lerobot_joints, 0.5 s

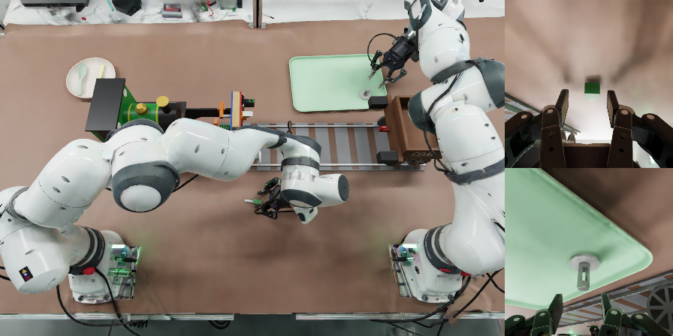R joints 21 70 -51 -60 71 68 21, 622 -443 78, -47 54 -70, -72 -69 -4, 44. L joints -58 57 -30 -80 35 90 2, 170 7 23, 12 62 -78, -99 16 -2, 44. Camera -92 21 1039, 35 1 -94, 0 -100 -1
{"right_j1.pos": 20.7, "right_j2.pos": 69.9, "right_j3.pos": -51.4, "right_j4.pos": -60.4, "right_j5.pos": 70.8, "right_j6.pos": 68.2, "right_j7.pos": 21.1, "right_grip.pos": 52, "left_j1.pos": -57.8, "left_j2.pos": 56.9, "left_j3.pos": -29.6, "left_j4.pos": -79.9, "left_j5.pos": 35.1, "left_j6.pos": 89.9, "left_j7.pos": 2.1, "left_grip.pos": 51}

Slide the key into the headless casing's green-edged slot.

{"right_j1.pos": 20.7, "right_j2.pos": 69.9, "right_j3.pos": -51.4, "right_j4.pos": -60.4, "right_j5.pos": 70.7, "right_j6.pos": 68.2, "right_j7.pos": 21.1, "right_grip.pos": 51, "left_j1.pos": -57.7, "left_j2.pos": 57.2, "left_j3.pos": -29.9, "left_j4.pos": -80.0, "left_j5.pos": 34.8, "left_j6.pos": 89.8, "left_j7.pos": 2.0, "left_grip.pos": 51}
